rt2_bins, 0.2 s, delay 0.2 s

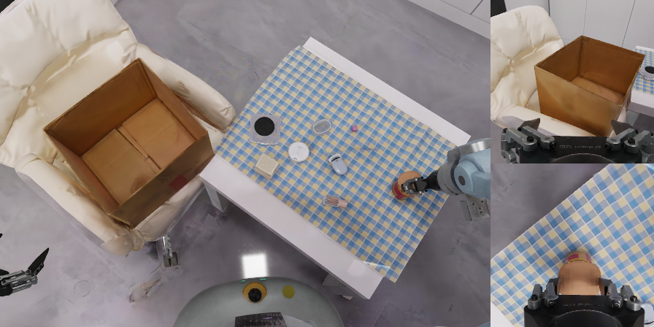R 362 -434 84, 16 2 -99, -17 99 0, 56. L 294 454 257, 75 -32 -59, -38 -93 2, 104. Camera 171 18 1075, 28 -3 -96, -10 -99 0

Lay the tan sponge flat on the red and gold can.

0 128 128 125 128 128 128 202 128 128 128 128 128 128 0
